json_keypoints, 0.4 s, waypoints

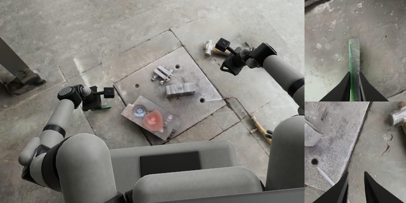R 504 -284 136, 26 28 -92, 73 -68 0, 21. L 422 268 23, -8 -24 -97, -100 -4 9, 11. Camera 28 69 985, 38 -4 -92, -10 -100 0
{"right": {"points": [472.3, -317.9, 246.6, 489.1, -270.2, 135.9, 519.0, -298.2, 136.0]}, "left": {"points": [431.3, 297.3, 138.9, 406.5, 267.5, 24.2, 437.8, 268.7, 21.4]}}

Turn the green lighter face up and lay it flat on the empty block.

{"right": {"points": [471.8, -319.4, 246.2, 488.4, -270.8, 135.7, 519.2, -299.4, 135.8]}, "left": {"points": [380.1, 297.2, 137.1, 400.6, 269.2, 21.8, 420.3, 270.0, 26.9]}}
